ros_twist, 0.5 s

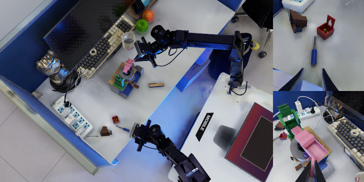R 507 -72 222, 53 67 -52, 78 -63 -1, 5. L 353 228 37, 81 13 -57, 16 -99 0, 29. Camera 269 337 1332, 14 -23 -96, -86 -50 0

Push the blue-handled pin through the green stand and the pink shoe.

right_twist: {linear: {x: 0.000, y: 0.000, z: 0.000}, angular: {x: 0.00, y: 0.01, z: 0.00}}
right_gripper: {position: 0.000}
left_twist: {linear: {x: 0.025, y: 0.004, z: -0.017}, angular: {x: 0.02, y: 0.00, z: -0.01}}
left_gripper: {position: 0.031}
